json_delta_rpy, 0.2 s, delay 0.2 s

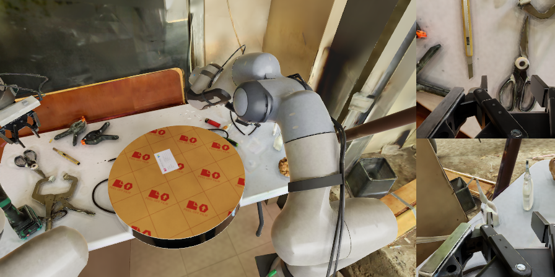R 592 -374 87, -47 -76 -45, -78 59 -19, 52. L 596 533 120, -10 -10 -99, -73 68 1, 57. Camera -187 -10 865, 67 -12 -73, -17 -99 0

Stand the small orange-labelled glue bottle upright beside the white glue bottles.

{"right": {"position": {"x": -5.6, "y": 13.9, "z": 1.9}, "rotation": {"roll": 1.3, "pitch": -4.5, "yaw": -6.8}, "grip": 0.59}}
